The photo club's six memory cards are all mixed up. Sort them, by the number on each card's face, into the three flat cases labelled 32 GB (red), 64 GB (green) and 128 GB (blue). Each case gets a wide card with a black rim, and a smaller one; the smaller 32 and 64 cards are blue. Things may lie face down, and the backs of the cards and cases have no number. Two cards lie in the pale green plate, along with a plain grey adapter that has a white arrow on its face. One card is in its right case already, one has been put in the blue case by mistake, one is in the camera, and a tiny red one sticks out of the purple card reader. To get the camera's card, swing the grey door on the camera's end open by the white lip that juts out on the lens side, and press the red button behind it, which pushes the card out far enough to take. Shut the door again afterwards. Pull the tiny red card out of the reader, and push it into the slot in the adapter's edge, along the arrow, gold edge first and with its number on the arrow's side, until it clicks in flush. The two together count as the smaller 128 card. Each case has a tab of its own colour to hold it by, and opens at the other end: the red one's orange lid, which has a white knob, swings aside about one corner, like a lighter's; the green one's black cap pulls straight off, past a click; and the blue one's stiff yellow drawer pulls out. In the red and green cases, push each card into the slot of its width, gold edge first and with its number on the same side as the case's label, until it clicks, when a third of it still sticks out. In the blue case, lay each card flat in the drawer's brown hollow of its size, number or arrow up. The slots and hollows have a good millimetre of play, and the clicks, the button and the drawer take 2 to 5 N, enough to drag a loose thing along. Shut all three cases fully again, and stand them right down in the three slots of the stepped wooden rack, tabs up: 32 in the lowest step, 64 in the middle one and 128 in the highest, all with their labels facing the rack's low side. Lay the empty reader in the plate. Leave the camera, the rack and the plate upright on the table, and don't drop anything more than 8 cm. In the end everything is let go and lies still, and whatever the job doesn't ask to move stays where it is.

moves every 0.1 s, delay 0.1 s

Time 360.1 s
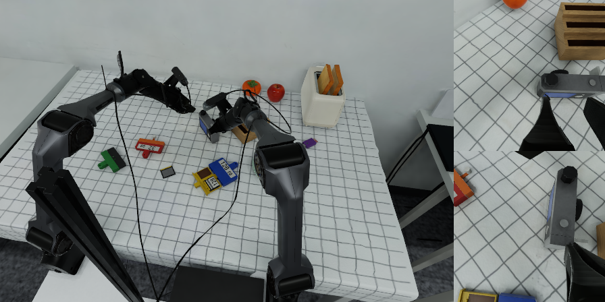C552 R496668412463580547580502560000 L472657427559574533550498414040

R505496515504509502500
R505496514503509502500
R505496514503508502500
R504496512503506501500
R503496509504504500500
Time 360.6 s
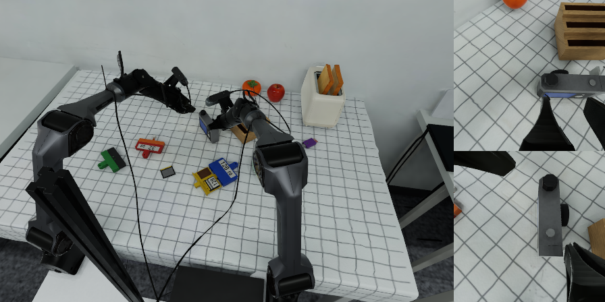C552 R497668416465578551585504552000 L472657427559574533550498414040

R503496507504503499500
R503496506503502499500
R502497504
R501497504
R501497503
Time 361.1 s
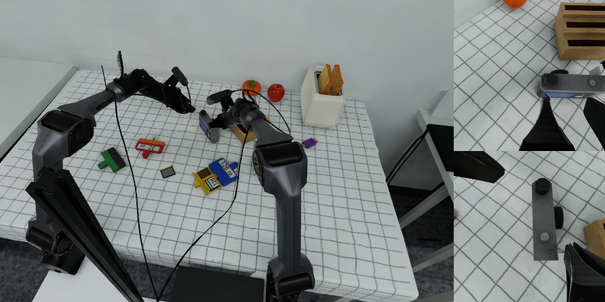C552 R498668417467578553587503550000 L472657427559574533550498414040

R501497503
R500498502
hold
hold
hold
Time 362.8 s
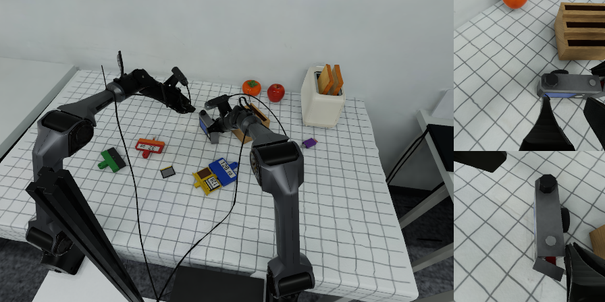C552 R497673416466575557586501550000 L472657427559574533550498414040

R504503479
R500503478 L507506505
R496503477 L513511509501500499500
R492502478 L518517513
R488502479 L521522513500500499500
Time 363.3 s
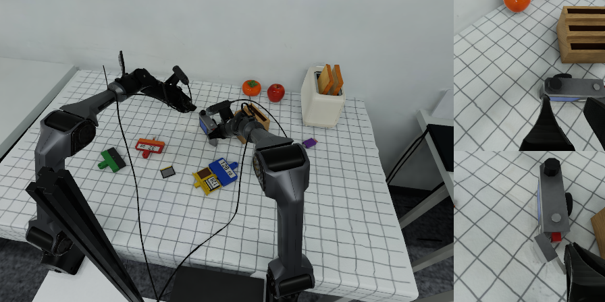C552 R497673410467575557587500550000 L473659430560572535551500414040

R485501481 L522522511
R484500483 L520521510500500499500
R490501490 L516521507
R496503496 L512521505
R500503498 L508515502
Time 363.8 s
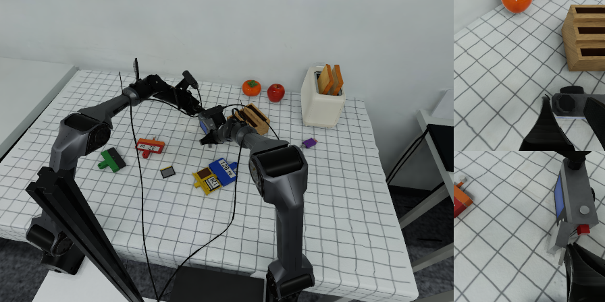C552 R491674405466575557587501549000 L480667435560572535551500414040

R504504502 L507512501
R507505504 L506509500
R507505506 L506509500
R508505507 L506510500
R508504506 L506509500
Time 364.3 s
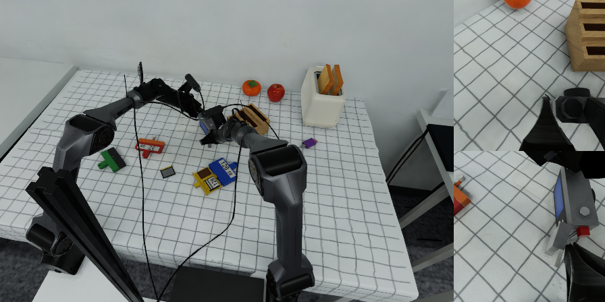C552 R492674407467575557586500550000 L481669435560572535551499414040

R507504505 L505508499
R506504506 L504507499
R505503504 L504506498
R504503501 L504505498
R503503499 L504505498
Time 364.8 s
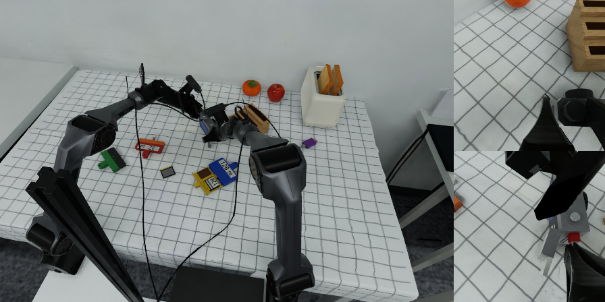C552 R493675409467575558587500550000 L482670436560572535551500414040

R503503499 L503505498
R503503499 L503505498
R503503499 L503504498
R502502499 L502502499
L501502499500501500460
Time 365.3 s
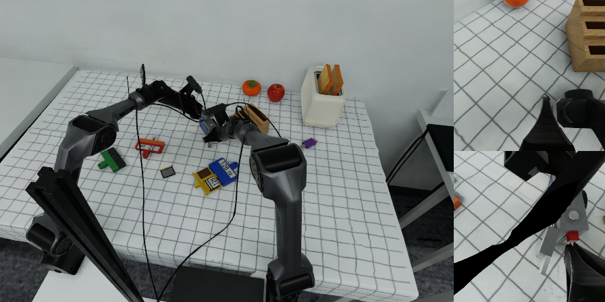C552 R494675409466575557587501550000 L482671435560572535551499414040

L501502499500500500460
L499502499500500500475
L497503500499499500481
L498503500499499500481
L498502500499499500481
L498502500
L498502500
L499502500
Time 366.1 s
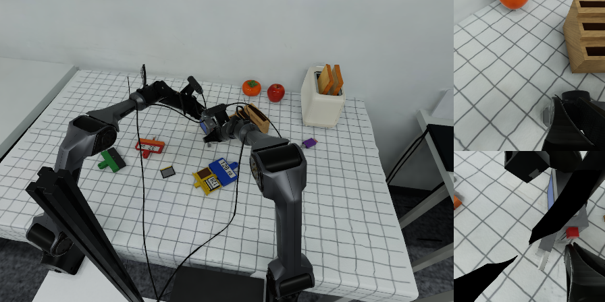C552 R494675409466575556587501550000 L483671435561571535550500413020

L499502500
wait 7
R499500503
R499500505
R497501508
R497501509
R496501510
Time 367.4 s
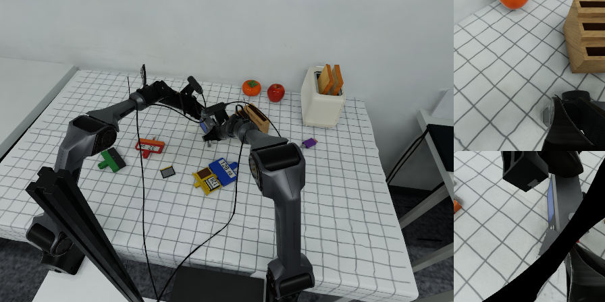C552 R493675411466575556587502550000 L483671435561571535550500414020

R495500511
R496499509
R496499508
R495499509
R494498510 L501501498
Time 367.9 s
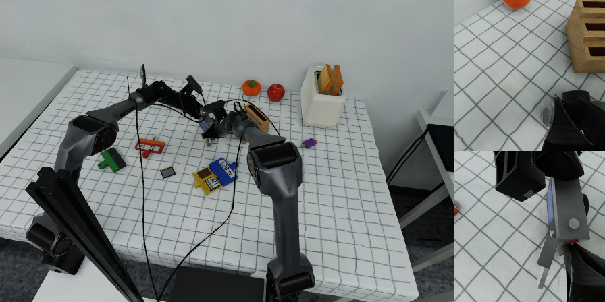C552 R492676414466576555587503550000 L482671436561571536552500414020

R494498510 L502501497
R494498510 L503500497
R495498509503501500500 L503500496
R496498508504501500500 L504500495
R497498506504501500500 L504500494
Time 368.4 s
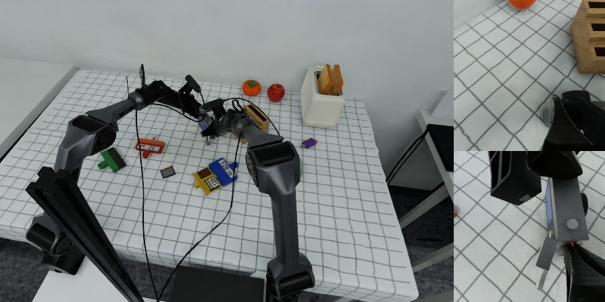C552 R492676415466577554587503550000 L481671437560571538552501415020

R497498506504500500500 L504501495
R497498506504500500500 L504500495
R497498506504501500500 L504500495
R497498506504501500500 L504501495
R497497506503501500500 L504500495
R497498506504501500500 L503500496
R497497506504501500500 L503500496
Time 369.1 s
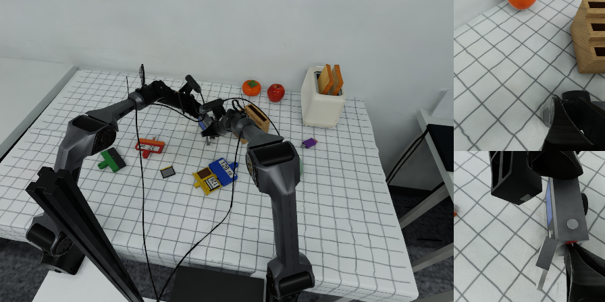C552 R492676415466577554586503550000 L481671437560571538552501415020

R497497507504501500500 L503500496
R497498507504501500500 L503501496
R500497501504501500500 L503500496
R503498495504501500500 L503500496
R507497490504501500500 L503501496
R509495486 L502500497
R513487482
R518478481
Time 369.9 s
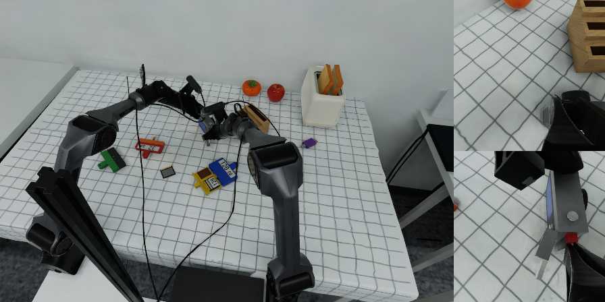C552 R494675410466576555586502550000 L483671435561571535550500413020

R517478485 L499500503
R513482489 L496500506
R507491492 L495500507501497499527
R503497493 L495500507501497499527
R501499495 L495500508501497499522
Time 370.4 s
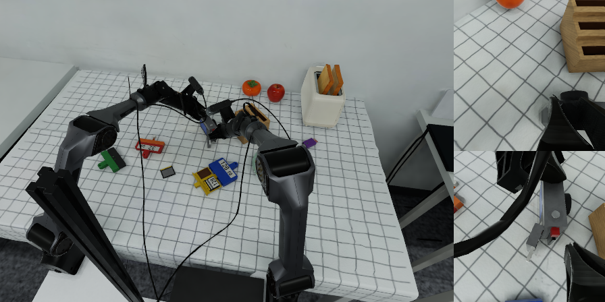C552 R498669408466575557587501550000 L485671433562571532548498412042

R501500496 L490500511502497500500
R501499496 L489501511502497501500
R501499496 L490501510502498501500
R501499497 L492501509502498501500
L495500507
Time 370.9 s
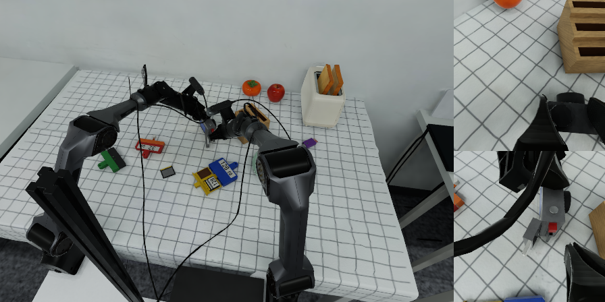C552 R498669407466575557587501550000 L484671433562571533549497413046

L497499505
L493489502
L490478499
L487469496
L489461493
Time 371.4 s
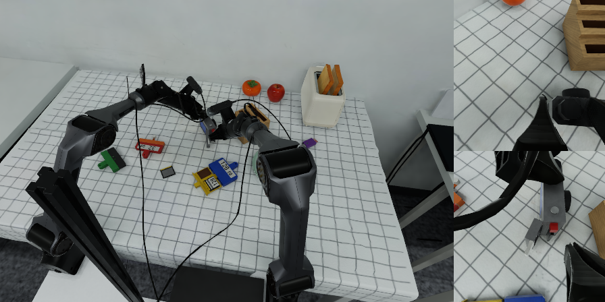C552 R499669407466575557587501550000 L480670435559573534551499414046

L493458489501501498492
L496459487501502498492
L492468484501502499495
L487476481500501500500
L479482477499500500500
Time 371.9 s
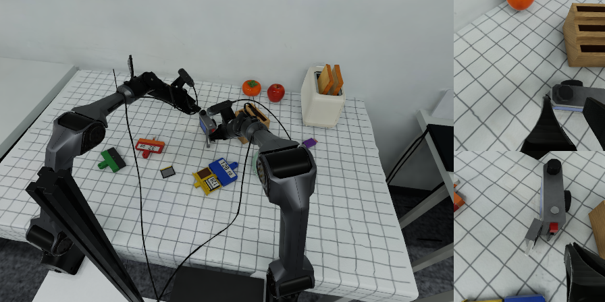C552 R499669407466575557587501550000 L474662432558574534552498415039

L473484475500500500500
L477483478501500500500
L476483480502500499500
L475484479502499499500
L472486477502499500500
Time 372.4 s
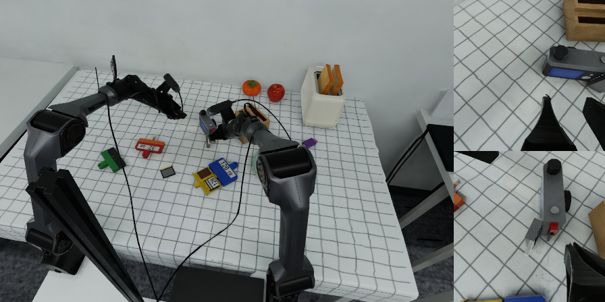C552 R499669407466575557587501550000 L460663422554578532554497416039

L482485483
L482486483502500499500
L478488481502499499500
L472490478501499499500
L480489484
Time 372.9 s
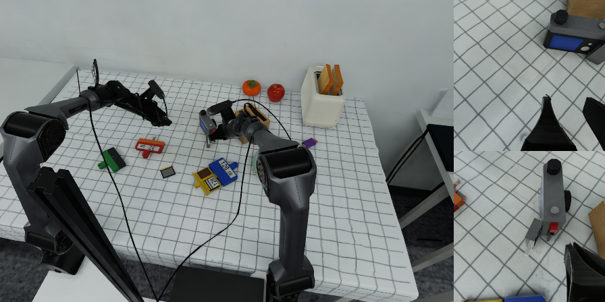C552 R499669407466575557587501550000 L446664414551580532556497417039

L481490484502499499500
L478492482502499500500
L473494478501499500500
L481492485
L481492485502500499500
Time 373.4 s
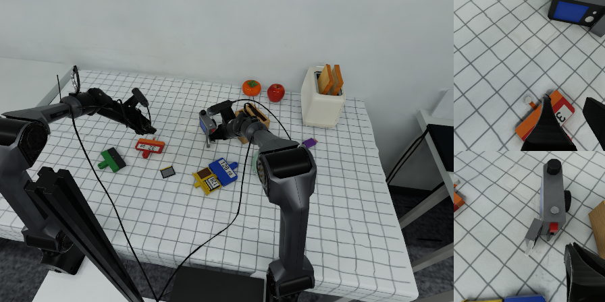C552 R499669407466575557587501550000 L434667407548582531559497419039

L478494482502500500500
L474496477501500500500
L482495483
L482495483501500500500
L479497482501500500500
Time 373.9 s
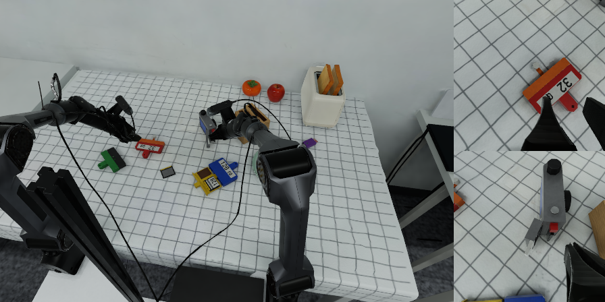C552 R499669407466575557587501550000 L423669400544584532561498421039

L475499478500500500500
L482498483
L483498483501501499500
L480500481501501500500
L476502478500501500500
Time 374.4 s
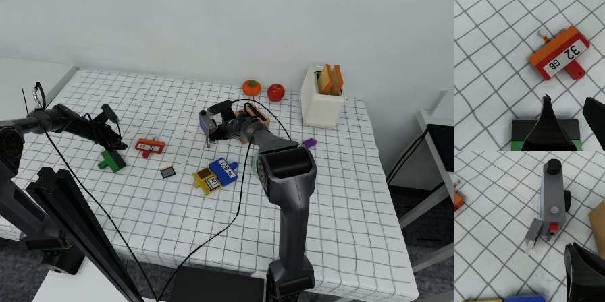C552 R499669407466575557587501550000 L409674392540586531564498423039

L484499484
L485501484501501500500
L484502485
L484503484501501500500
L486501488
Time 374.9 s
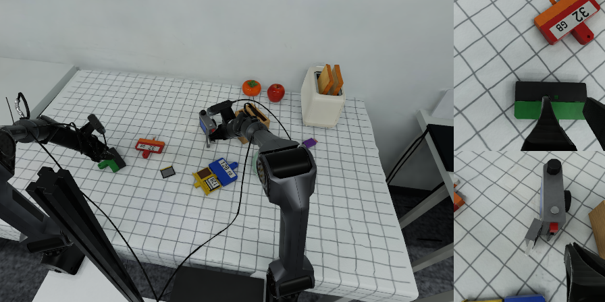C552 R499669407466575557587501550000 L399678385538588530565498424039

L491499491501501499500
L495498493
L498497495
L500498495501502499500
L501498496
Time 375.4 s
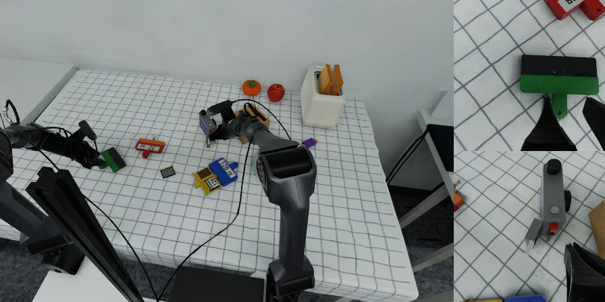C552 R499669407466575557587501550000 L393680382536588530566499425039

L502498497
L501498497
L501499497501501499500
L503498498
L505496500
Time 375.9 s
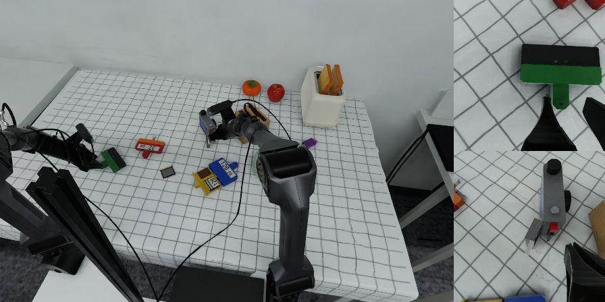C552 R499669407466575557587501550000 L392682380536589529566498425039

L505495502
L505494503
L505494503
L505495503
L505495502
L504495502
L503496502
L502497501
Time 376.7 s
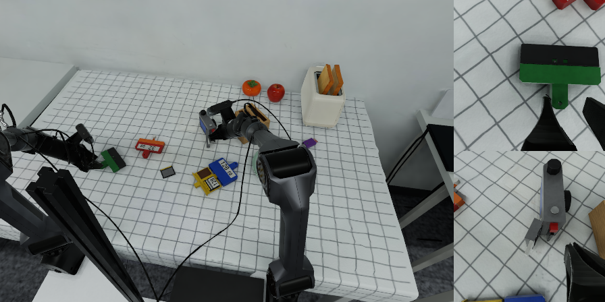C552 R499669407466575557587501550000 L392681380536588530566498425039

L502498500
L502498500
hold
hold
hold
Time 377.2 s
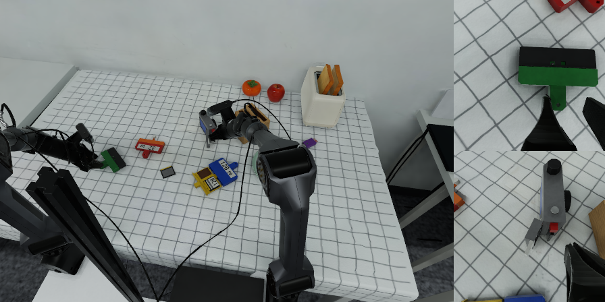C552 R499669407466575557587501550000 L393681380537588530565498424039

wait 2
L500505502501500500500
L501509504502500500500
L501509504
L500513502
L499514500
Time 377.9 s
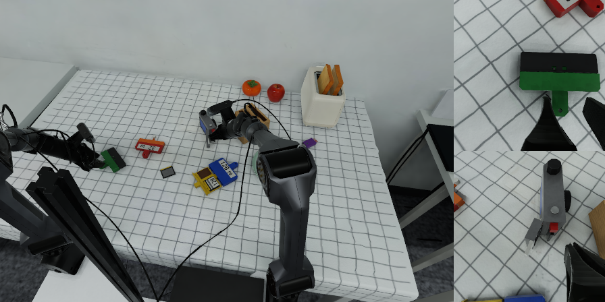C552 R499669407466575557587501550000 L393681382538587532565500424039

L499515500
L499515500
L499515499
L498515499
L498513498
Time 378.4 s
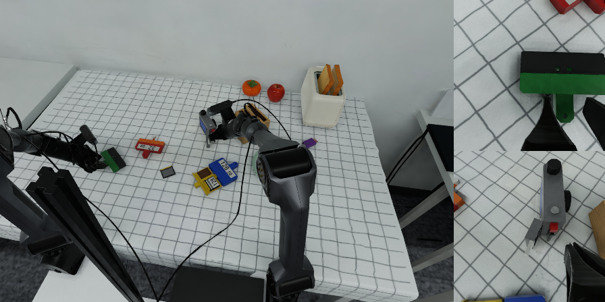C552 R499669407466575557587501550000 L394685382538587532565500424039

L498510498
L498508498
L498507497
L498507497
L498507497
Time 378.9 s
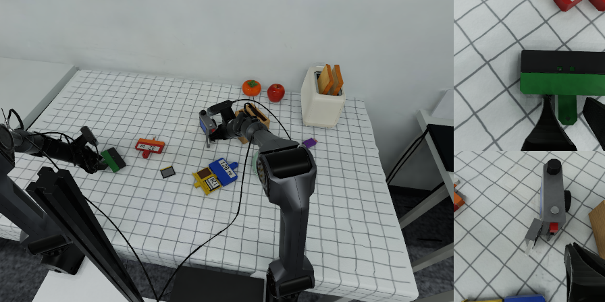C552 R499669407466575557587501550000 L394687382538587532565500424039

L498506498
L499503499500500500462
L500501499500500500462
L500500500500500500477
L499500500500500500481
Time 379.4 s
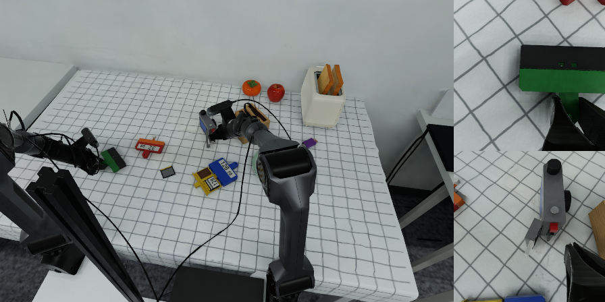C552 R499669407466575557587501550000 L394688382537587532565500424020

L500500500500500500481
L500500500500500500481
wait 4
R500496492494502506532 L498489499
R500491485489505512532 L497478498
R499489479485507516523 L499472497
R499489477484509518500 L502470498
R498492476483509518500 L511475497500503497490
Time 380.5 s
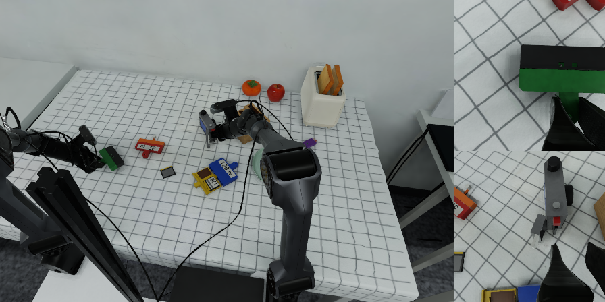C552 R499665401458577549588522542032 L394681381537587531565500424020

R498493475483509518500 L518480496499505496490
R498494477483508518500 L530482494498508494490
R498495478484508517500 L539482493498510493490
R498496483488506513500 L536484494498510493490
R498497484489505512500 L538485494498510493490
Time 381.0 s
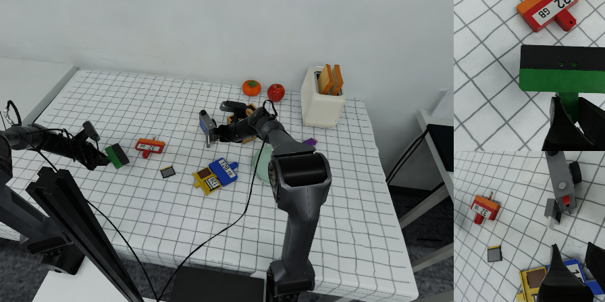C552 R499663393447575539585546526032 L404677379545585525558493419020

R498497485489505511500 L541485494498510492490
R499497484489506512500 L546485493498510491490
R498497487491504509500 L534486495499507493490
R498497488492504509500 L535487495499507493490
R498497487491504510500 L538487495498508492490
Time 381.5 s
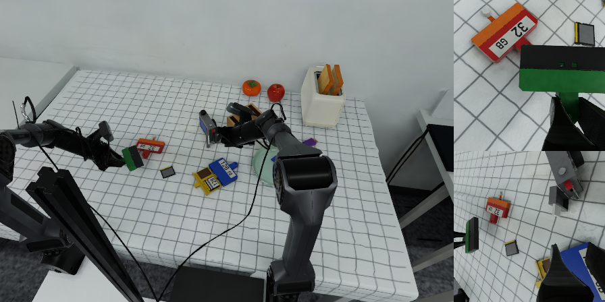C552 R499662388440572535579560513032 L419675375555582515546485412020

R498497485489505511500 L546487493498510490490
R498498488491504509500 L536489495498508492490
R498498488491504509500 L536491494497508492490
R498498487491504510500 L539492494497509491490
R498497485490505512500 L546492492496510490490
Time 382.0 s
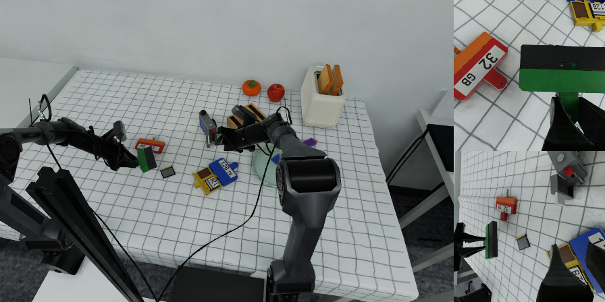C552 R499661384434569531572569501032 L432673373563577507535479409020

R498498488492503509500 L536492493497508492490
R498498488492503509500 L537492493498508492490
R498498487491504510500 L540493493498509491490
R498497484489505512500 L546494492497511490490
R498498488491504509500 L536493493498509492490
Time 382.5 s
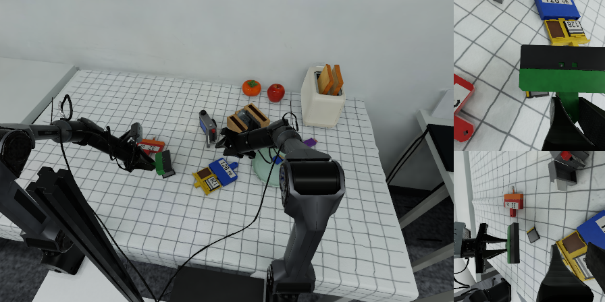C552 R499660379428563528563577488032 L447673370570571496523472407020

R498498488491503510500 L536494493498509491490
R498498487491504510500 L540495492498510491490
R498498484489504512500 L546496491497512489490
R497498488492503509500 L536495492498509491490
R496499488492503509500 L533496493498509491490
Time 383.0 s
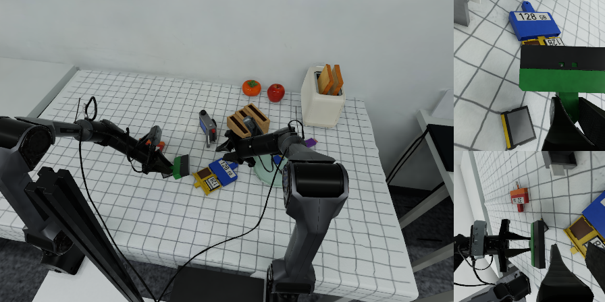C552 R499660374422557526551582475032 L463675367575564484509466406020

R496500489493503509500 L531497493499508492490
R496501489492503509500 L532498493499508492490
R496500490493503508500 L528497493499507493490
R496500492495502506500 L522495495499506494490
R493502494496501505500 L516494497499505495490
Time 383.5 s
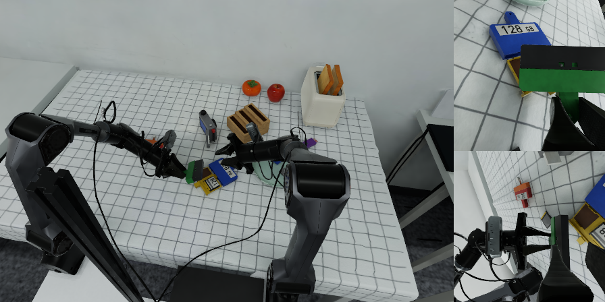C552 R499661371418552525543584466032 L471677365577559477501464407020

R491502495497500504500 L511493497500504495490
R489503495498499503500 L509493497500503495490
R488505495 L508493497500503496490
R488506495 L508493497500503496490
R490507496498499501500 L508492498500503496490
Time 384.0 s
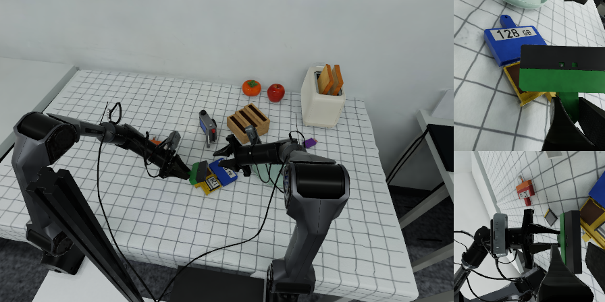C552 R496661370417550525540585465032 L474678365578558476498463407020

R492507497 L507492498500503496490
R492507497 L506491498500502497490
R494507498 L505491498500502497490
R495507498 L505491498500502497490
R496506498 L504491498500502497490
